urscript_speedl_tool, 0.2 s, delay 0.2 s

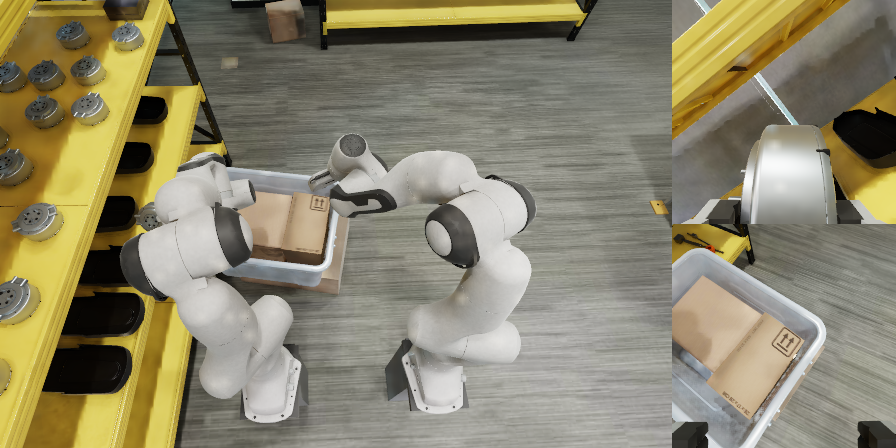R -6 1020 734, -16 94 30, 88 0 47, 76. L -521 990 587, -96 23 -13, 4 60 80, 44. Camera 1261, -1 87 49, 100 1 0

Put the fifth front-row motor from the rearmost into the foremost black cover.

speedl(in_tool([0.000, 0.000, 0.000, 0.00, 0.00, 0.00]), a=5) # right
rq_move(0) # right
speedl(in_tool([-0.073, -0.005, 0.067, -0.05, -0.17, -0.42]), a=5) # left
rq_move(255) # left
